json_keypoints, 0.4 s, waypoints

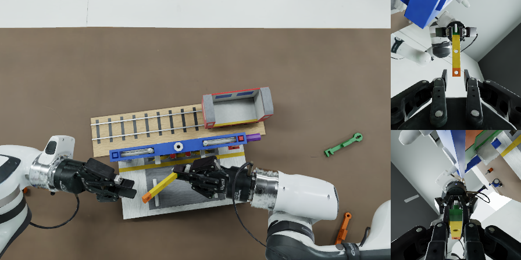R 451 45 233, 19 97 -15, -63 0 -78, 18. L 415 154 261, -19 -97 16, 62 1 79, 32. Camera 454 15 873, 15 -1 -99, 0 -100 1
{"right": {"points": [428.9, -71.9, 251.6, 463.2, 44.6, 248.2, 439.3, 44.6, 218.6]}, "left": {"points": [438.1, 270.2, 241.1, 430.8, 154.4, 281.0, 398.7, 153.9, 240.1]}}

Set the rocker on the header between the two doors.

{"right": {"points": [430.1, -70.6, 252.2, 459.5, 45.5, 239.8, 447.0, 45.3, 224.1]}, "left": {"points": [429.4, 225.1, 249.7, 421.2, 109.1, 288.9, 389.5, 109.0, 247.8]}}
